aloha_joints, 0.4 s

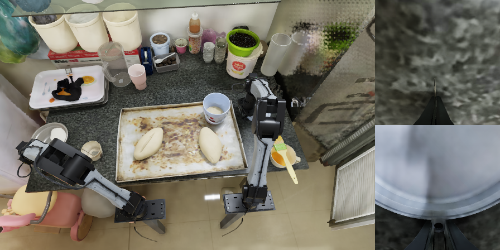R joints -9 130 102 -63 0 64, 428 -297 13, 0 1 -100, -96 -29 0, 12. L joints 61 120 86 -55 1 60, 190 573 13, 2 1 -100, 3 -100 -1, 0. Camera -177 33 964, 51 -3 -86, -7 -100 -1
[1.072, 2.088, 1.501, -0.964, 0.018, 1.043, 0.00, -0.163, 2.266, 1.788, -1.095, -0.007, 1.118, 0.12]

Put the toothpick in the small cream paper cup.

[1.150, 2.035, 1.403, -0.945, 0.002, 1.126, 0.00, -0.164, 2.271, 1.783, -1.102, -0.003, 1.118, 0.00]
